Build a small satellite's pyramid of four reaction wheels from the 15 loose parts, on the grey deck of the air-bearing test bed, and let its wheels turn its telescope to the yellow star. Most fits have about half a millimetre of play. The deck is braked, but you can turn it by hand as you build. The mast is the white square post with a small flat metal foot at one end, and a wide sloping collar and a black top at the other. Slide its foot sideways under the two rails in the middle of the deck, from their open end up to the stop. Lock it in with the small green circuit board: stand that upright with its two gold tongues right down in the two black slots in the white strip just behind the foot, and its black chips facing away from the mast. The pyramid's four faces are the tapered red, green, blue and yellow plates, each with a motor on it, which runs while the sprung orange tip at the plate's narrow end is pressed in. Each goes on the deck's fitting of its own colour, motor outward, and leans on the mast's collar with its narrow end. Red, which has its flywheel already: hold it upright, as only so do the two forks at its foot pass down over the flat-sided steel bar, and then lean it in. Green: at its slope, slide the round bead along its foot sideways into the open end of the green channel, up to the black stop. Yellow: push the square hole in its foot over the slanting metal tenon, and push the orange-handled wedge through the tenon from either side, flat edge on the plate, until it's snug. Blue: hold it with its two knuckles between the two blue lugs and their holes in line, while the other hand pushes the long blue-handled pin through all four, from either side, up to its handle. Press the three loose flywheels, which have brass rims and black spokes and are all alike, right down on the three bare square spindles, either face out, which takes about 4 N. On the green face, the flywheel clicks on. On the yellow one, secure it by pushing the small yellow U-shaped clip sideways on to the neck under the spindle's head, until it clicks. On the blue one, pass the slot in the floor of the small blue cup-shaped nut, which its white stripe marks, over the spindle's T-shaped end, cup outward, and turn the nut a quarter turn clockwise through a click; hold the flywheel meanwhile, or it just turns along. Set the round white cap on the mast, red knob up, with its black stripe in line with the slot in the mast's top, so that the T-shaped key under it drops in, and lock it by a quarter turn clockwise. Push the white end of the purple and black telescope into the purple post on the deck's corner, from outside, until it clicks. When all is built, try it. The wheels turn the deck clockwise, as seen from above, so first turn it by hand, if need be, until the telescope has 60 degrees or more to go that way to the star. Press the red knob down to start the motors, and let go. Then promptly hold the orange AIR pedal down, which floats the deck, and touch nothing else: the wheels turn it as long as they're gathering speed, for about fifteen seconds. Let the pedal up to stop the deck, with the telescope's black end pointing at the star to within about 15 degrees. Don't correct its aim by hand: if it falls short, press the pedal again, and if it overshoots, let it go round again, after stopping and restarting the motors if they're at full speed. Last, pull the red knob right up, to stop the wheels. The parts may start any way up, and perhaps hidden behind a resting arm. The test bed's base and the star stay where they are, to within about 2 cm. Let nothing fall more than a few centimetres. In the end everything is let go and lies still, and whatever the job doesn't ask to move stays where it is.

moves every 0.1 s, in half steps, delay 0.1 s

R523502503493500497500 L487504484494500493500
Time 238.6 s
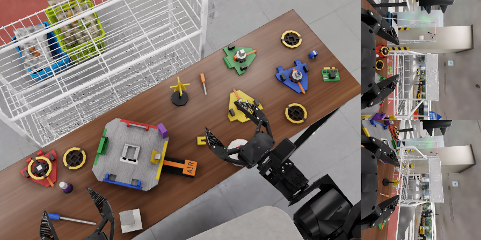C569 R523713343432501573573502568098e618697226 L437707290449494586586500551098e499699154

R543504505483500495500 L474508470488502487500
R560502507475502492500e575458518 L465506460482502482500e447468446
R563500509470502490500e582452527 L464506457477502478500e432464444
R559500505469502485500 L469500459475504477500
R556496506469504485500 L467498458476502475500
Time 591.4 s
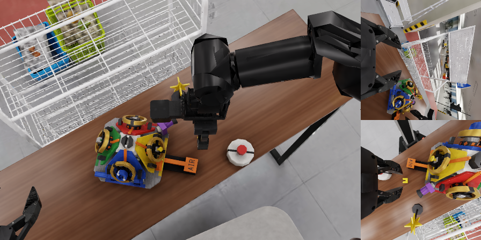C569 R517748335499600501497499600046e579641331 L410713295500543590600500500076e433671155

R504504502
hold
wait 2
R501520498
R497536497
R499528493
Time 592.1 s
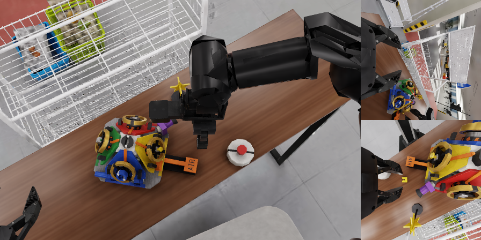C569 R517751336500600501497499600046e578642331 L410713295500543590600500500076e433671155

R500522496
R496524500
R499526497e487502499
R502522496e490500498
R502516501
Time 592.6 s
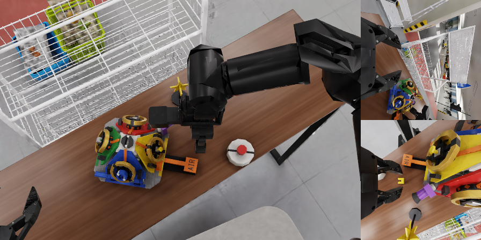C569 R516758335500600501497499600046e575645330 L410713295500543590600500500076e433671155

R499514502
R501512498
R501512498
R501514498
R501512498
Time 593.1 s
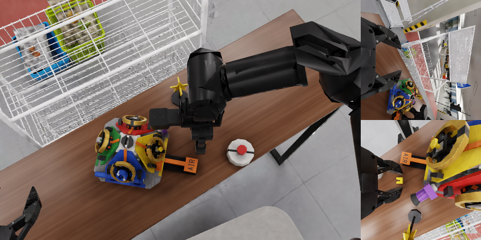C569 R516761335500600501497499600046e574646330 L410713295500543590600500500076e433671155

R501506498
R501506498
R501506498
R503506499
R503506499
R503506499
R503506499
R503506499
R503506499
R503506499
R503506499
R503506499
R503506499
R503502499
R503496499
R503492499
R503488499
R501492503498500499462
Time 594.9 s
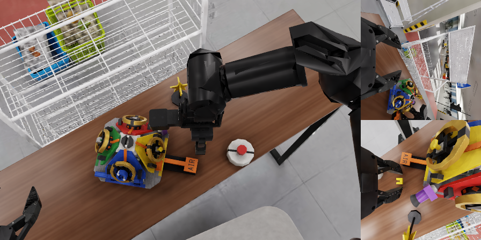C569 R516760334500600501497499600046e574646330 L410713295500543590600500500076e433671155

R499496502497500501462
R501498503500500500471
R502498501500500500487
R502498501500500500487
R502498501500500500487
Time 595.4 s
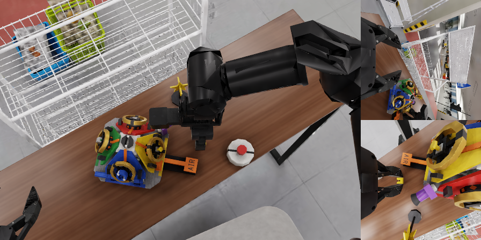C569 R516760335500600500497500600023e575645330 L410713295500543590600500500076e433671155

R502482501
R500464500
R496454505
R496454505
R497472503
R497490503
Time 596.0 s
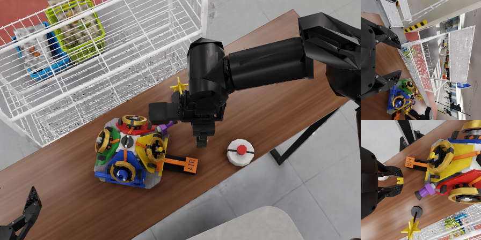C569 R517751335501600500497500600023e576641330 L410713295500543590600500500076e433671155

hold
hold
R494484498502504505490
R486470497504508512490
R476462496504514521490
R472460495504518528490
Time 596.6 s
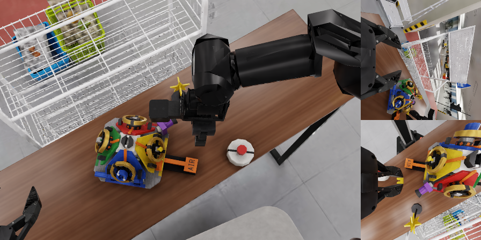C569 R515747334495600502501498600023e581640331 L410713295500543590600500500076e433671155

R474464494503520529490
R476470490502520531490
R477472488502520533490
R479474489500520532490
R480476490498520532490
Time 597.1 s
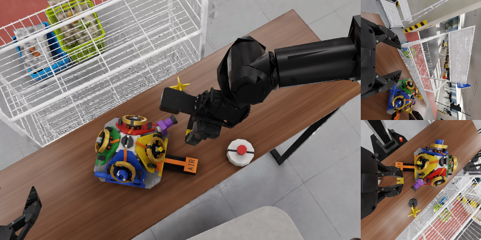C569 R507738333468594508520498598023e599642329 L410713295500543590600500500076e433671155

R480476490498520532490
R480478490496520531490
R481478488495518533490
R480478490495518533490
R482480486493516532490
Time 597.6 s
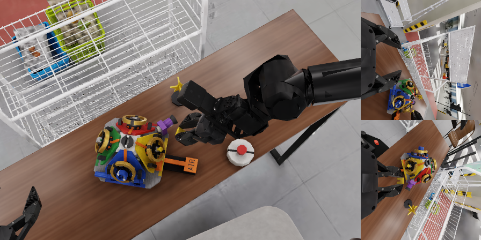C569 R501731332443581515537509593023e614646323 L410713295500543590600500500076e433671155

R479478487491516533490
R479480487491516533490
R477480486491514533490
R477482482489512532490
R476486484489510528490
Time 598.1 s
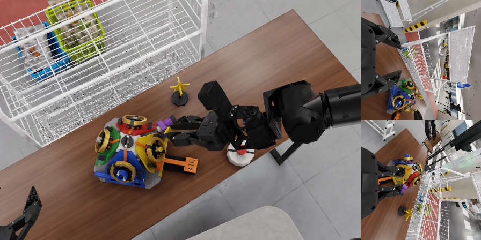C569 R494724330423561519543528586023e623650318 L410713295500543590600500500076e433671155

R479492483492508520490
R482492486493506517490
R486496486495504511490
R490504487497502507490
R490508487
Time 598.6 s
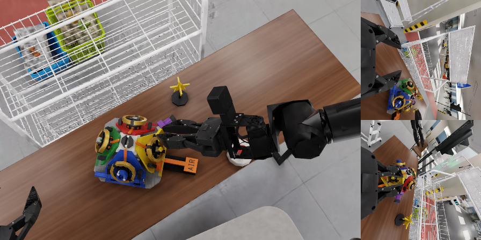C569 R490721328415548522543539581023e624655316 L410713295500543590600500500076e433671155

R489510489497500503490
R489508491498502506490
R489510489
R493510491497500501490
R495504496
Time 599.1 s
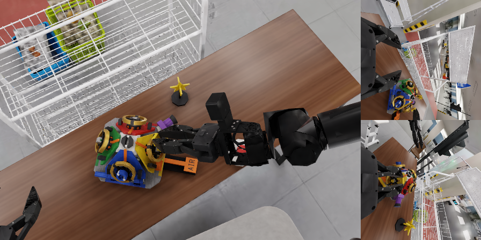C569 R487723325414546521542542580023e622657316 L410713295500543590600500500076e433671155

hold
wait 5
R503506499
R506510500499502502490
R503512497
R500514494
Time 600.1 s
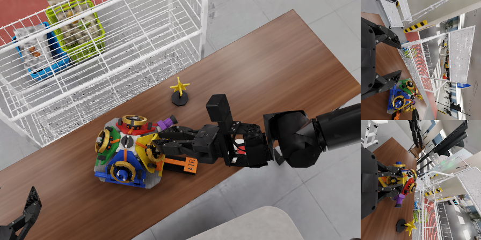C569 R487724325413545522542543580023e622659316 L410713295500543590600500500076e433671155

R499512493
R502514494
R505512493
R505510493
R504506495499498497490
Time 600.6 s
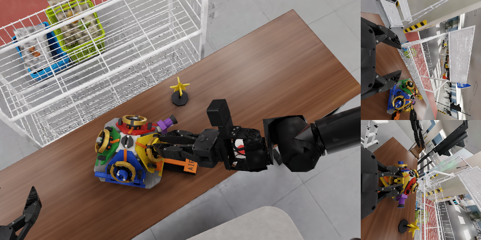C569 R488727323413545522542543580023e621660316 L410713295500543590600500500076e433671155

R501504498498498495490
R500500500498498495490
R500502500498498495490
R500502500499496493490
R503502499499496493490
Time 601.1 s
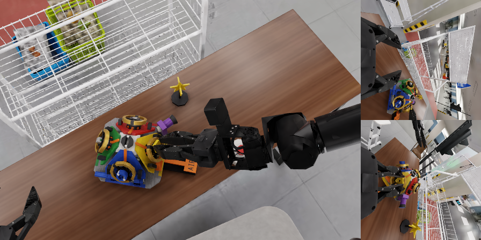C569 R488728323415549519543543579023e621659317 L410713295500543590600500500076e433671155

R503502499498498495490
R500502500498498495490
R500500500498496495490
R500500500498496495490
R502502501498498495490
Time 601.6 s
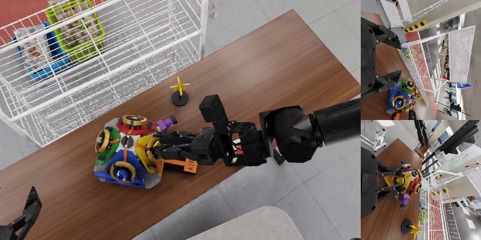C569 R488729322417553515543543580023e620657318 L410713295500543590600500500076e433671155

R502502501498498495490
R503504499
R503504499500498496490
R502506496
R501504498499498497490
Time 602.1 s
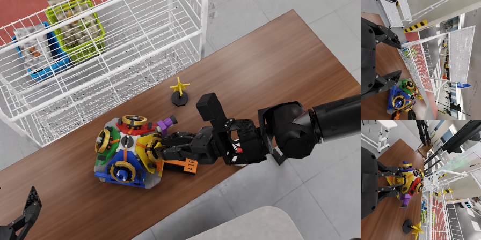C569 R488730321419557513543543580023e620656318 L410713295500543590600500500076e433671155

R503504497
R504506495
R504506495
R504506495
R504506495
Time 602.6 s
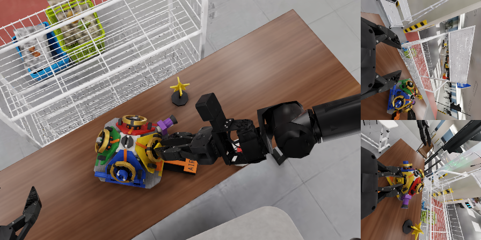C569 R488730321419557513542543580023e620656318 L410713295500543590600500500076e433671155

R504506495
R504506495
R504506495
R503506497
R503506497
R503504497
R503504497
R503506499
R503504499
R503504499
R503504499
R503504499
R503504499499500497514
R503506499499500497514
R502502501501500498511
R492488510503500503505
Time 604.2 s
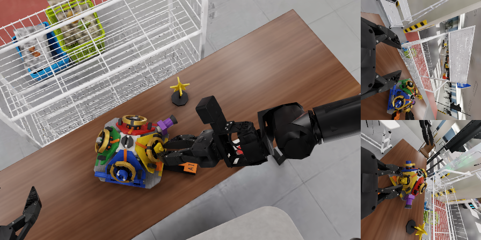C569 R490732319420559511543543579032e620657318 L410713295500543590600500500076e433671155

R493488508
R496492505
R497496503
hold
R504492500
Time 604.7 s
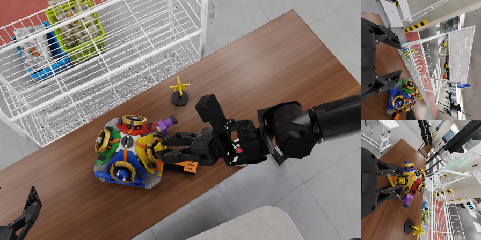C569 R489731320420558512542543580035e620656318 L410713295500543590600500500076e433671155

R512484498501502503500
R520482498501502503540
R526484495499500502540
R517492496498500499540
R507498499500500500535
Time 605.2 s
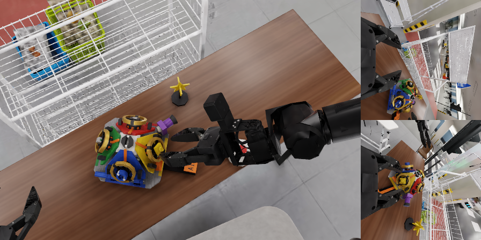C569 R493728320419557512542543580067e624654316 L410713295500543590600500500076e433671155

R501500498500500500524
R503500499500500500514
R503502499500500500506
hold
hold
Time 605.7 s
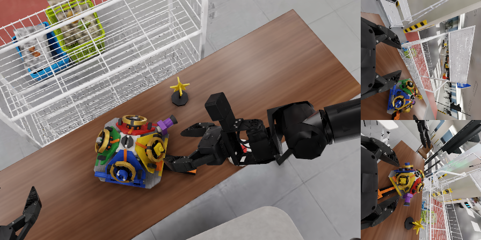C569 R493727320418556513542543580097e625654316 L410713295500543590600500500076e433671155

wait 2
R507502499503496499500e506500496
R526510495510488497500e521498485
R554524496518480492500e539494473
R590546498522474483500e553486461
R624566503527468472500e558476454
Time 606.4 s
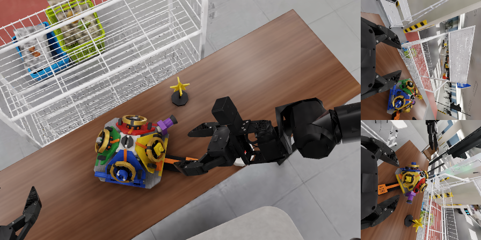C569 R501731319420559508534533588097e630652312 L410713295500543590600500500076e433671155

R654582514529468462500e557466452
R672582523525470454500e548458457
R674572528522476453500e539454464
R647550532517482459500e527460472
R593526521509490473500e515474485
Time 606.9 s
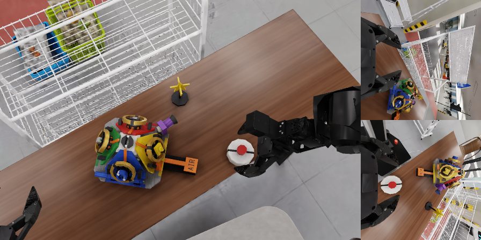C569 R541750324444583505514503599097e642644302 L410713295500543590600500500076e433671155

R535506510504496491500e505488493
R506498502
R500500500
hold
hold
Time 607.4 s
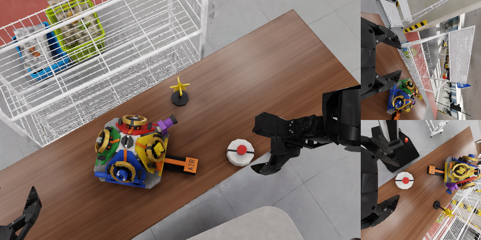C569 R549752326451587506510499599097e643642300 L410713295500543590600500500076e433671155

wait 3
R487516501499500502500
R473532502498500504500
R474536500
R480534501
R485526500
R490522498
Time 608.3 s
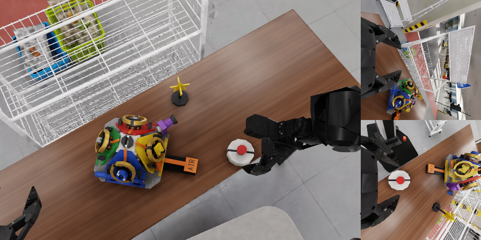C569 R544758326449586505510500599097e640647304 L410713295500543590600500500076e433671155

R496512500500502500462
R500506500500502500462
R501502498500500500466
R501502498500500500479
R501502498500500500485
